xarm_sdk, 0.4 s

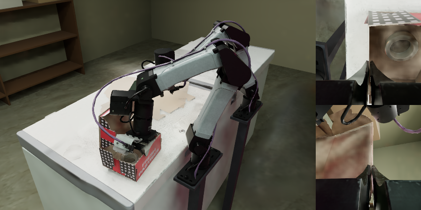R 259 292 225, -9 99 -5, 27 7 96, 2. L 140 360 77, -6 24 -97, 98 18 -1, 2. Camera -284 844 651, 52 -68 -52, -80 -60 0
right.set_servo_cartesian([258.8, 292.1, 225.4, 93.0, -16.1, -175.5])
right.set_gripper_position(20)
left.set_servo_cartesian([139.8, 359.7, 76.6, -179.2, -14.4, 100.2])
left.set_gripper_position(20)

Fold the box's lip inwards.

right.set_servo_cartesian([260.5, 295.0, 228.1, 90.6, -2.8, -176.9])
right.set_gripper_position(0)
left.set_servo_cartesian([139.6, 359.9, 76.7, -179.1, -14.6, 100.1])
left.set_gripper_position(0)
